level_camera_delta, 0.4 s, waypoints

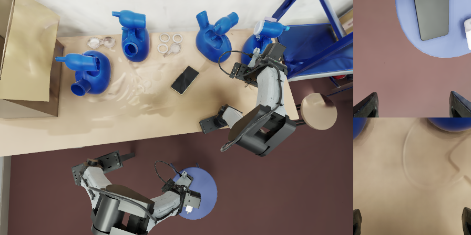R 374 623 330, 11 92 38, 95 2 -32, 97. L 52 810 -241, -1 97 -24, 73 -15 -67, 66. Camera 728, 9 98 19, 100 -9 0

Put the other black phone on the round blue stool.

R380500510499519500501 L400430550529524485501
